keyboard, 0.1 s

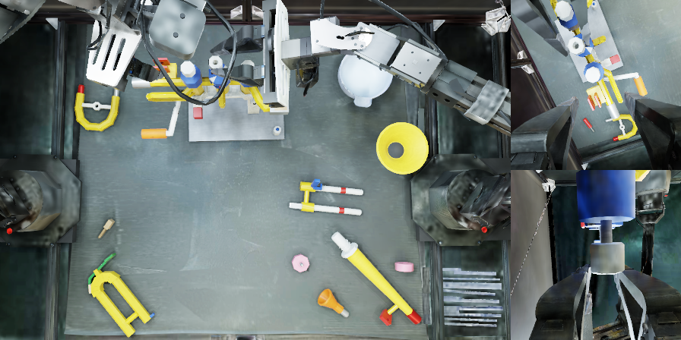R -48 559 212, -91 41 1, 0 1 -100, 20. L -119 505 203, 30 95 -4, -31 6 -95, 48. Camera 857, 2 100 8, 100 -2 0

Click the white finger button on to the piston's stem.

R> x20
